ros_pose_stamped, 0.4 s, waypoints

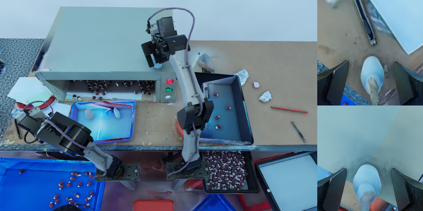R 441 -23 308, 60 32 -73, 47 -88 0, 77. L 215 531 33, 53 44 -72, 64 -77 1, 77. Camera -159 -4 926, 50 -3 -87, -3 -100 2
right_pose: {position: {x: 0.4409, y: -0.0234, z: 0.3082}, orientation: {x: -0.902, y: -0.224, z: -0.357, w: 0.091}}
right_gripper: {position: 0.0774}
left_pose: {position: {x: 0.2148, y: 0.5311, z: 0.0325}, orientation: {x: -0.871, y: -0.319, z: -0.352, w: 0.126}}
left_gripper: {position: 0.0772}

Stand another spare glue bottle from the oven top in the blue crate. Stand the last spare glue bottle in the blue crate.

right_pose: {position: {x: 0.4401, y: -0.0231, z: 0.3077}, orientation: {x: -0.903, y: -0.224, z: -0.356, w: 0.091}}
right_gripper: {position: 0.0736}
left_gripper: {position: 0.0736}
